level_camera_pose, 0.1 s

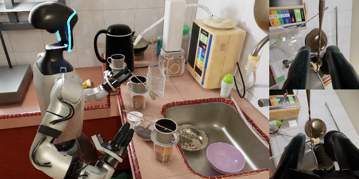R -18 508 570, 50 -49 71, -24 -87 -43, 35. L -32 499 957, 81 -51 29, -46 -86 -22, 21. Camera 738, 0 53 85, 100 0 0
R496627393550451571476413457035 L492625489581449529454414478021

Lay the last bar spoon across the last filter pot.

R496627393550451571476413457036 L485626487583450526456414474022
